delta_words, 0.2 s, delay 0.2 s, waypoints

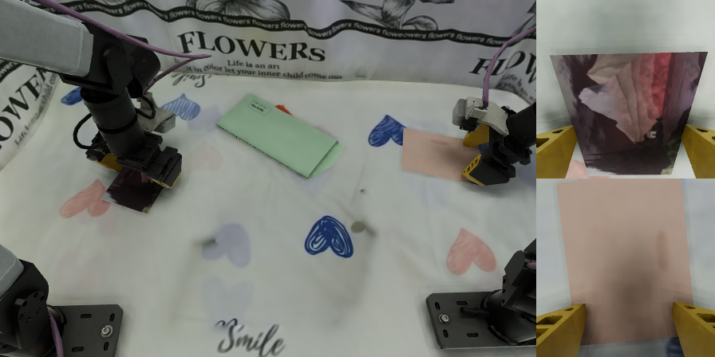R 373 505 389, -39 91 13, 33 1 94, 72. L -215 507 351, -1 100 -2, 94 0 -33, 88. Camera 520, 1 83 56, 100 -1 0

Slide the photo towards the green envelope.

R right 8 tipnear 1 cw 2 tipright 3 close 1 L tipaway 0 close 5
